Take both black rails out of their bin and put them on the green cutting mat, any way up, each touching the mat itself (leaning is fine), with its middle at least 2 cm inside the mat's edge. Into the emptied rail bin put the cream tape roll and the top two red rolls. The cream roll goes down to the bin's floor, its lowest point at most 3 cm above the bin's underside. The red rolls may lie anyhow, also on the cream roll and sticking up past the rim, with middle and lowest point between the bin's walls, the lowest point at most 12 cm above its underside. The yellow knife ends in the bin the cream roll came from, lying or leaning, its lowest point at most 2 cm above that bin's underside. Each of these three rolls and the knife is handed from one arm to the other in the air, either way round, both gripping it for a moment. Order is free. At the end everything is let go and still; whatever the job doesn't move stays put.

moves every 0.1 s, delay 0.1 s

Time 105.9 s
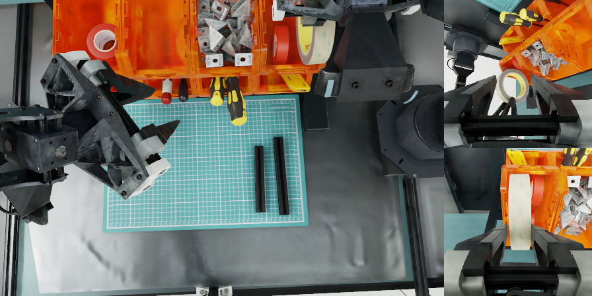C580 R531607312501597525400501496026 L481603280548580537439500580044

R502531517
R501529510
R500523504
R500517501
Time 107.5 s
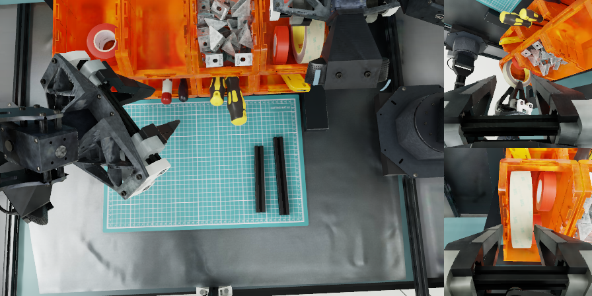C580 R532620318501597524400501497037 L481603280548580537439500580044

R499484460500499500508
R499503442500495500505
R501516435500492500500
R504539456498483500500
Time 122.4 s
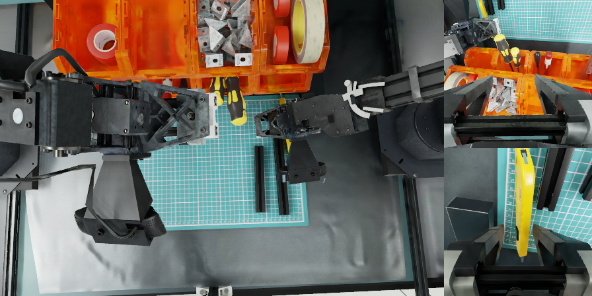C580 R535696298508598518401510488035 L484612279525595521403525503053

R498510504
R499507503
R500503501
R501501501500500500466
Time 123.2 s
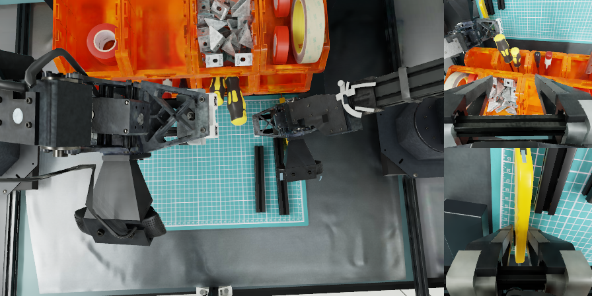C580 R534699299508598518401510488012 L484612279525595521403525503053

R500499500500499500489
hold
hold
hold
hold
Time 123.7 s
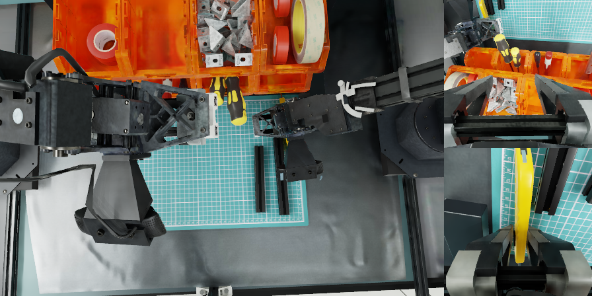C580 R534699299508598518401510487012 L484612279525595521403525503053

hold
R501489496501501503490 L501501496501497497494
R502479492501501505490 L502500492503494493494
R501468485501501507490 L503501483506489488500
R501465479500501508490 L503501476509486484500
R501460465500500509490 L504501471511483480500
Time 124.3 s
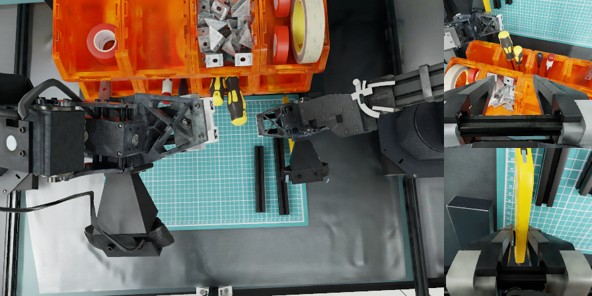C580 R535692297503598519401505488012 L485612276531591528406534493048

R501457454499500509490 L505501471512482479500
R498450449498499511490 L505500474511482479500
R492443450497499514490 L505501476511484481500
R482433465496499517490 L505503483509488486500
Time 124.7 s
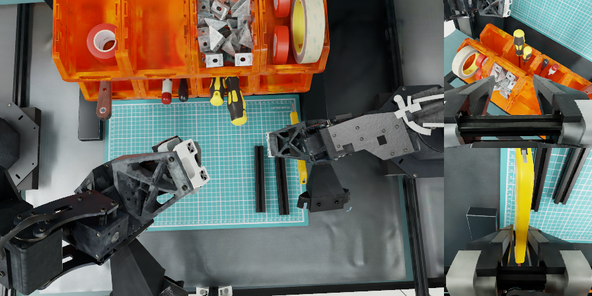C580 R536678283493598519401495488012 L486612266543577547421558479048

R477428476496498519490 L505505487508492491500
R472425488495499520490 L504504494505495496500
R470424492494499522490 L503505498503497499500
R461430496493498523490 L503504498
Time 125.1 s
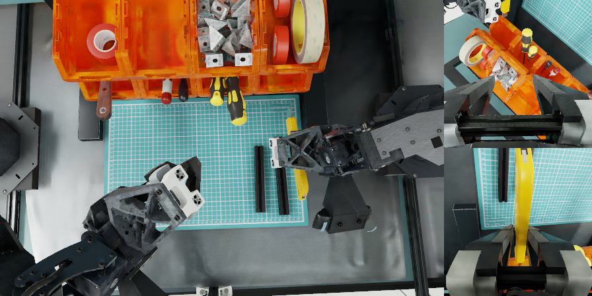C580 R529655276473595514404475487012 L486612262546569556429567476048

R452434500492498525490 L503503499
R440444507490500527490 L503502499
R433453510489500528490 L503502499
R430463512489500528490 L502501499
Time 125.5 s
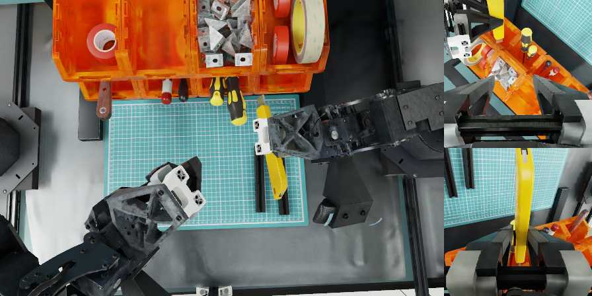C580 R513636276448585504415448488012 L487613263546568557429567476048

R431470512489500526490 L502501498
R445476509490500520490
R457479506492501516490
R474484501495501510490
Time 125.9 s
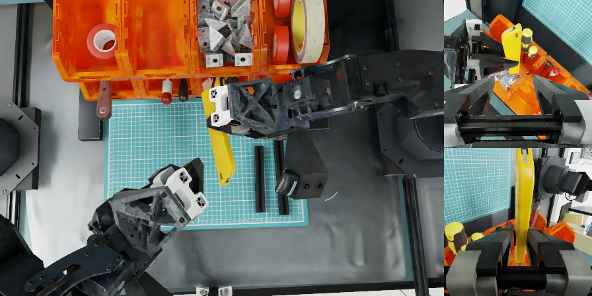C580 R495629280429570495430429493012 L487613262546568557430567476048

R485488499497501506490
R491490498497500503490
R493490498498500503490
R493491499498501503490
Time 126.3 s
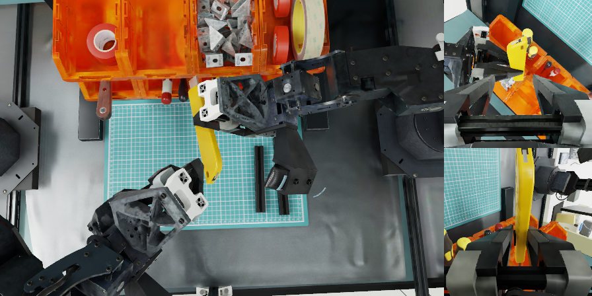C580 R490627281425566493434425495012 L487613262546568557430567476048

R494492499498501503490
R495494499
R497496499
R499497500
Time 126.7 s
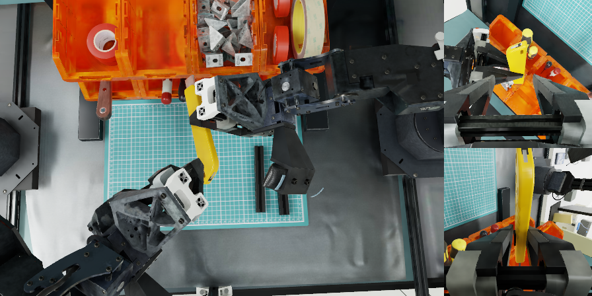C580 R489626280424564493436423496012 L487613262546568557430567476048

hold
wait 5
L504507504
L508513508
L512520511500499500500
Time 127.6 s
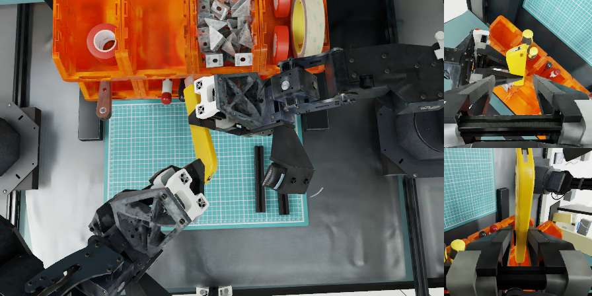C580 R488625280423564493436423497012 L488614262546568557430568477048

L514524515
L512521516
L510518514
L508515513
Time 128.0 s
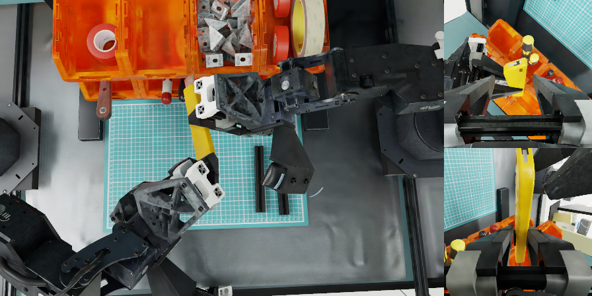C580 R488625280423564493436423497012 L492620265547567557431568476048

L507515513
L504510510
L502506507
L500504505500500500460
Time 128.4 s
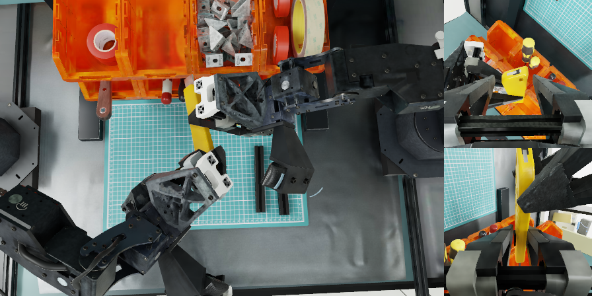C580 R488625280423564493436423497012 L494623268547567557431568476048

L500503504500500500460
L500502504500499500466
L499500504500499500471
L499500504499499500471
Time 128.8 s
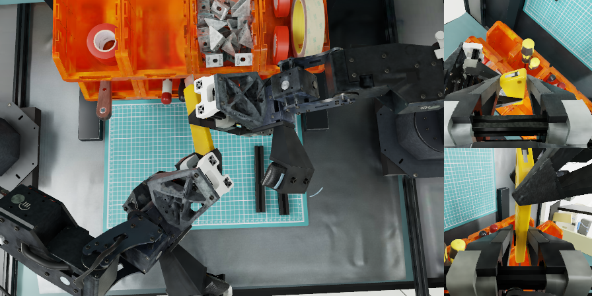C580 R488625280423564493436423497012 L494624268547567557431568476031

L499500504499499500471
L500500503
L500500504
L499500502
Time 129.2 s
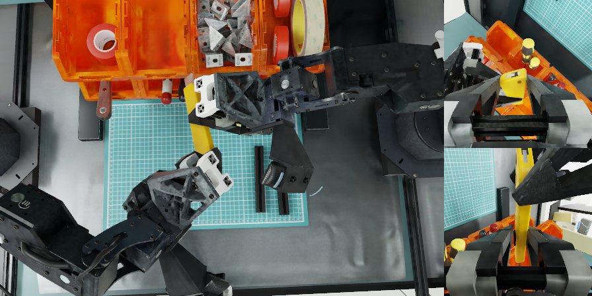C580 R488625281423564493436423497012 L494624268547567557431568476031

hold
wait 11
R500501498500500500517
R500500498500500500517
R500501499500500499514
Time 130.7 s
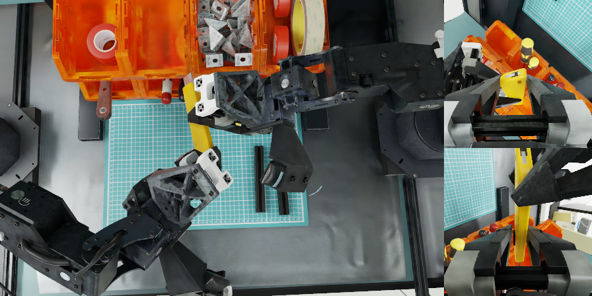C580 R488625280423563493437423497020 L494624270545568557431567474031

R501502503 L501498494
R500501504 L501498490501503499490
R500501504 L501498490501503499490
R499501504 L501499492
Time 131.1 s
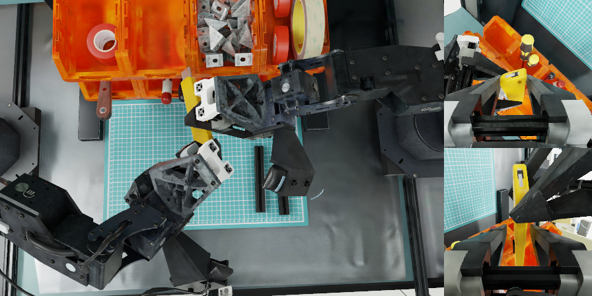C580 R488625280423564492436423497028 L494624271545568558431568474031

R509493504 L500499496
R520484505 L500499499
R540475499500500501529
R556472493500500501529
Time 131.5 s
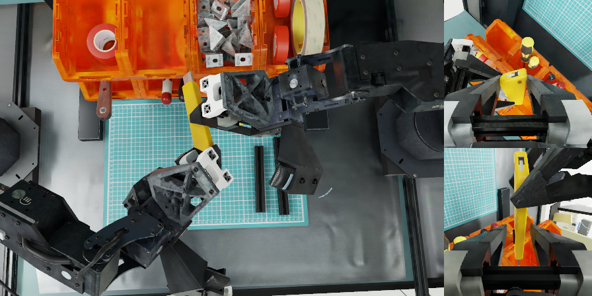C580 R492622280424564493436423497034 L494624269546568557431568475031

R568480482500500500517 L496498502499502505490
R572488471 L491497506499504509490
R571494468502498498500 L483494512497506516490
R568496470502498498500 L477489518496508521490
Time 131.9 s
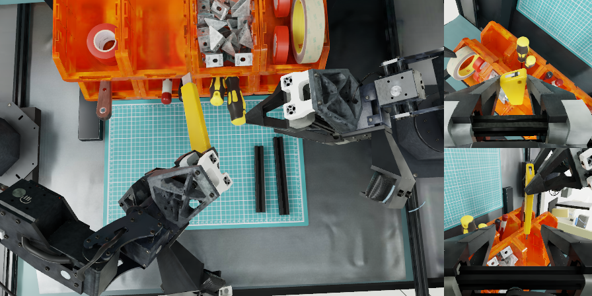C580 R514612275422562493437422499056 L492625269543572555424562479031

R553499478503498498500 L472485523495509525490
R538501485503499499500 L470485524494509527490
R519506494503500498500 L469488529494509527490
R508508497503499498500 L470491535494509528490
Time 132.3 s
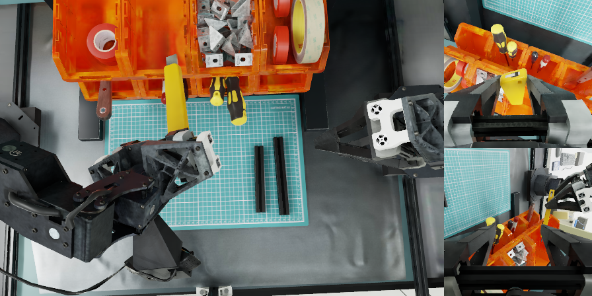C580 R532609267422562492438422499056 L483622275524584548406533488031

R501509500503500498500 L477499546494507524490
R499508500 L483505553494504519490
R499508500502500498500 L490508546495502513490
R499509499502499498500 L493508535496501509490
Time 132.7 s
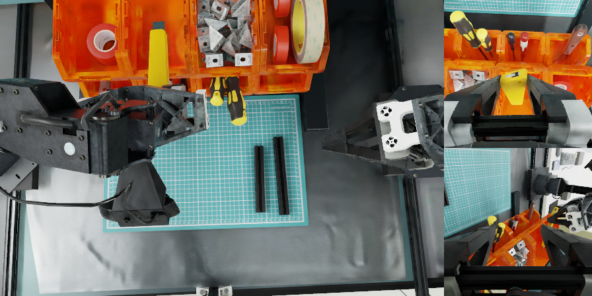C580 R534609267422562492438422498056 L476622290504591542400506496031

R499508498 L495505518497501505490
R499505498 L497504507498501503490
R499503498 L498503501
R500502499 L497502501
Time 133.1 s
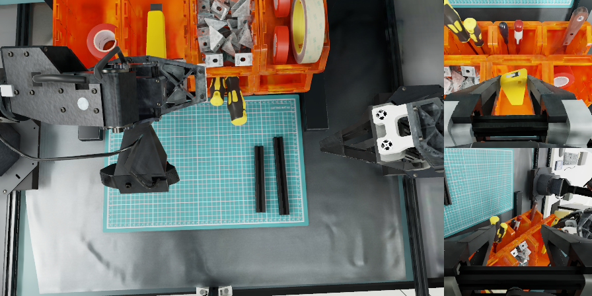C580 R533611267423564493437423497056 L475623297500592540400501496031

L497502501
L498502501
L498500501
L499499502
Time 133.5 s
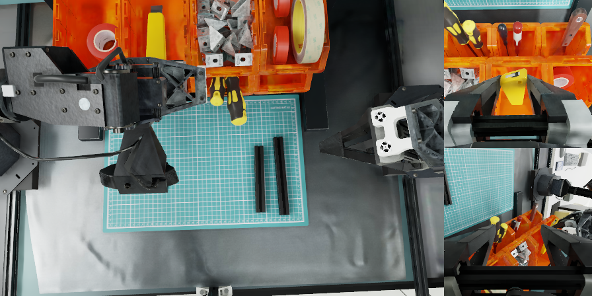C580 R533611267423564493436423496056 L475624296499592539400500497031

L499500502
hold
hold
hold
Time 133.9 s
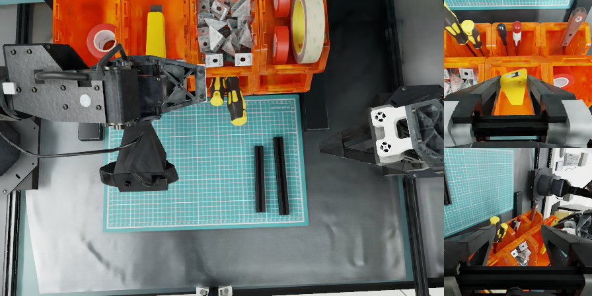C580 R533611267423564493436423496056 L474624297499592539400500497031

hold
L499508509497500500490
L499517518494499500490
L499521523493499500490
L500522522494499499490
L500518514496500499490
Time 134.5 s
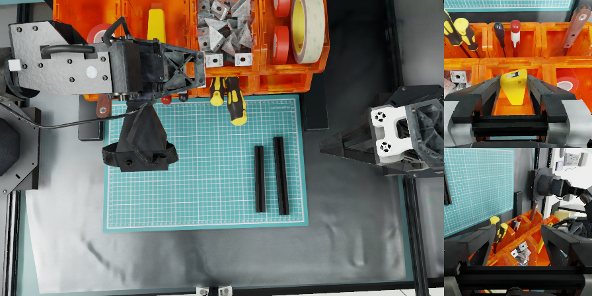C580 R533611267423564493436423496056 L474629303498594533400499496031

L501516507
L501514503
L501514504
L500509503
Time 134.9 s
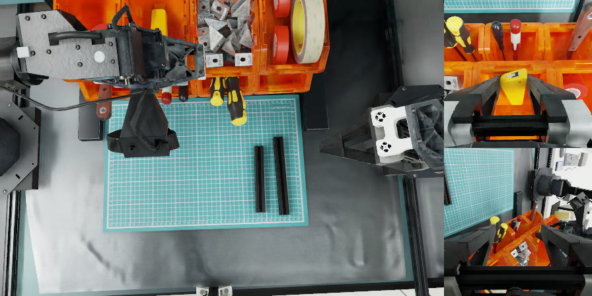C580 R533611267423564493436423496056 L474635306499595531400500496031

L500504501
L500502500500500500514
L500501500500499500509
L501501500500499500507
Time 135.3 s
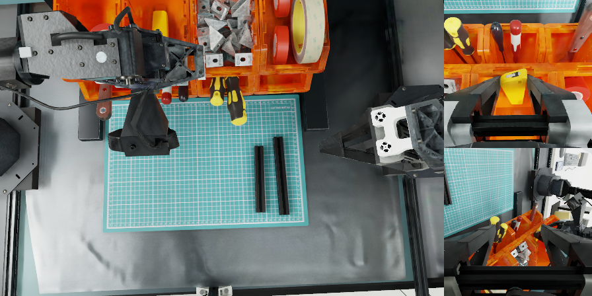C580 R533611267423564493436423496056 L473636307499595531400500496035

L501501500
L501501500
hold
L501492497
L500482495
L499473488499500499500
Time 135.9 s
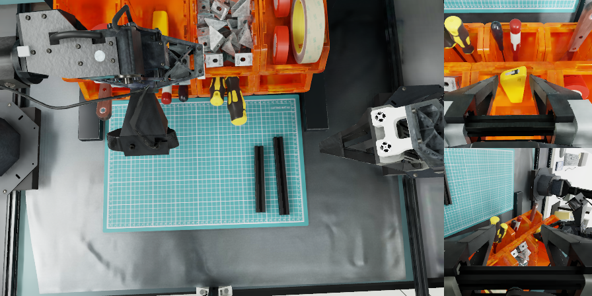C580 R533611267423564493436423496056 L473634307499595531400500496039

L497471483498501498500
L486472467493503493518
L474473456489503487518
L466474450487503483511
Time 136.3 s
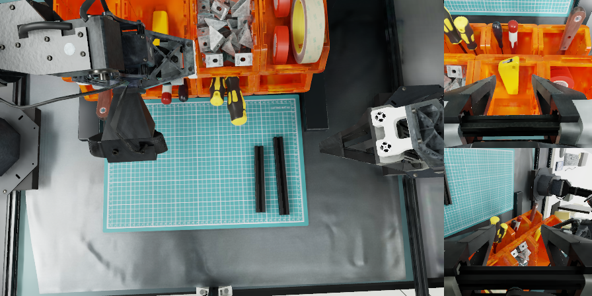C580 R533611267423564493436423496056 L472627302501596528400503495045

L466478450486504483500
L473485460489503487500
L480490470492503491500
L490497482495502496500
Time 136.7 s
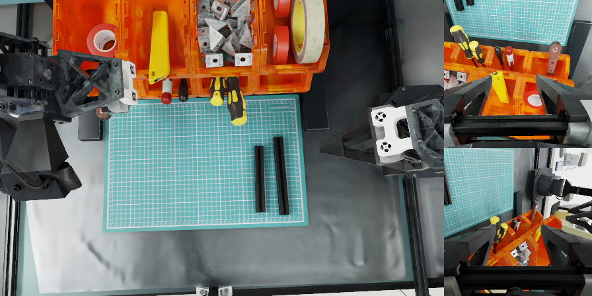C580 R534611267423564493436423496056 L459617286523596513403524495056

L497501490498501499500
L501504495
L502504495
L502504495
